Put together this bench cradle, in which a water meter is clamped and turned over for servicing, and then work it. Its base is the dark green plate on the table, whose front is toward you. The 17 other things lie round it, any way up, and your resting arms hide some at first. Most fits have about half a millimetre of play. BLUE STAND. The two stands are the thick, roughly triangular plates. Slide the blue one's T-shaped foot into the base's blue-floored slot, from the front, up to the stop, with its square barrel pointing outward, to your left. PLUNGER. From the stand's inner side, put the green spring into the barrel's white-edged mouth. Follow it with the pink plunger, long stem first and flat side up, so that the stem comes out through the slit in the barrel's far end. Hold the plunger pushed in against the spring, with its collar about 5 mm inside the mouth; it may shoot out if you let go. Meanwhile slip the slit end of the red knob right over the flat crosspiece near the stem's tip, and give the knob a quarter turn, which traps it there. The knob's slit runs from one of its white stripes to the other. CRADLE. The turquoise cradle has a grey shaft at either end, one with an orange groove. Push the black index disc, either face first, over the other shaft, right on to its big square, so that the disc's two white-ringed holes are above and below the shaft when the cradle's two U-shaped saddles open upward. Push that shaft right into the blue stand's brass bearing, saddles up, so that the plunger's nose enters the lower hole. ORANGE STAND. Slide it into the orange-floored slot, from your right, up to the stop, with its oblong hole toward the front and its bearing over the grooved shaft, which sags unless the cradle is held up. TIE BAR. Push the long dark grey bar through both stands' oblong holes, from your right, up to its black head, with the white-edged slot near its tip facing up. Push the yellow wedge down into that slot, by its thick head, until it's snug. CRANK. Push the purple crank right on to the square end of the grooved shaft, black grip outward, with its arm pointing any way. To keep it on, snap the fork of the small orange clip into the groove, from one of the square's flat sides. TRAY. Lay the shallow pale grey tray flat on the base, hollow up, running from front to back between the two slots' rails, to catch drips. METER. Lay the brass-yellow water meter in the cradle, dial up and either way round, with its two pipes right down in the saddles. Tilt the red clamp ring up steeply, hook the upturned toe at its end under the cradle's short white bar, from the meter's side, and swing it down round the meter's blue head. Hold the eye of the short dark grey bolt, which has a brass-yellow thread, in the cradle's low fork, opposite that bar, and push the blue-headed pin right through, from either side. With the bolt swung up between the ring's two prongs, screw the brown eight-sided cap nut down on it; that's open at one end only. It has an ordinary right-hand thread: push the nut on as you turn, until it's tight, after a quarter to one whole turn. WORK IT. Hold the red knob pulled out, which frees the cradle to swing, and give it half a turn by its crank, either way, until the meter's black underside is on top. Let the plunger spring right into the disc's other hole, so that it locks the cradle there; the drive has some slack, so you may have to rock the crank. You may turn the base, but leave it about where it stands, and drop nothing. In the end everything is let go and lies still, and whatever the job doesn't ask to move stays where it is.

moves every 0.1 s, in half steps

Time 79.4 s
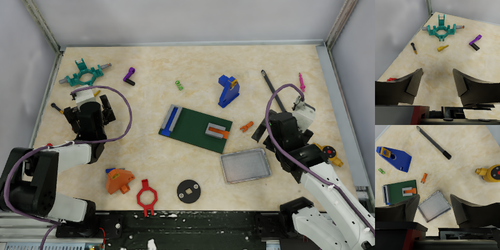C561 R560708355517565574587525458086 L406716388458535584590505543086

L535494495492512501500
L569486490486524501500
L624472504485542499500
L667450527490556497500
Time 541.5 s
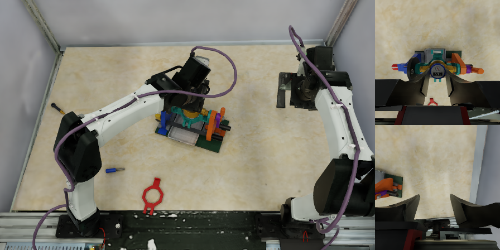C561 R576694374505586550600499492085 L497701384520578559594502466042

L502462510
L502462510
L503466507
L501474508
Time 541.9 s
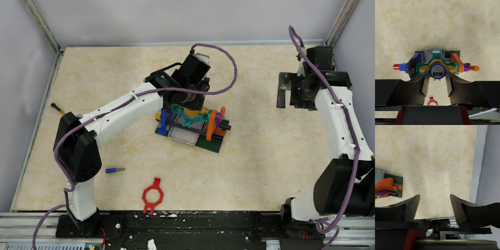C561 R576694374505586550600499492085 L497698384521578559594501465042

L501482508
L498486507
L498488507
L500490506
L500490506
L502490506
L501490504
L502490506
L501490504
L501490504
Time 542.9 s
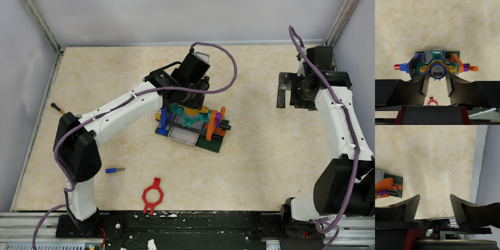C561 R576694374505586550600499492086 L497698385521578559594501466042

L501492504
L499494503
L498494501
L500494500
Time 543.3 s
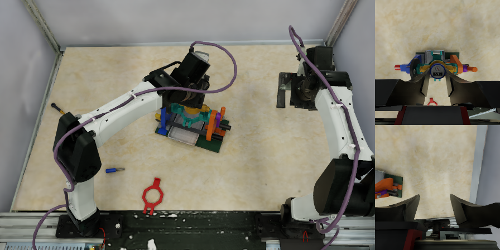C561 R576694374505586550600499492086 L498697385521577560594501466042

hold
hold
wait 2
L497504497500498504490
L495504493500496506490
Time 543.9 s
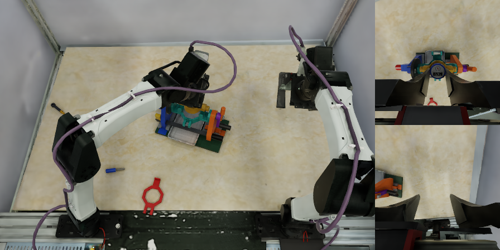C561 R576694374505586550600499492086 L497696385521576561594501466042

L495504493500498506490
L495504493
L497504493
L499504492
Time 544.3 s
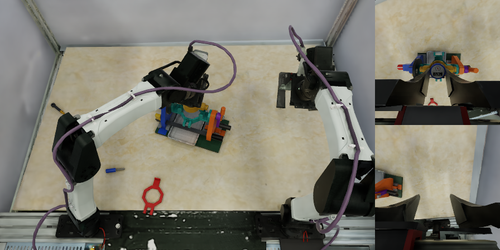C561 R576694374505586550600499492086 L496696386519576562595503468042

L498504490
L498504490
L499506492
L501504491
L502504493
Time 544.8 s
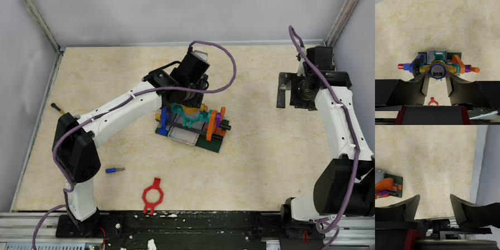C561 R576694374505586550600499492086 L496696385518576562595503468042

L502502495
L503502497
hold
hold
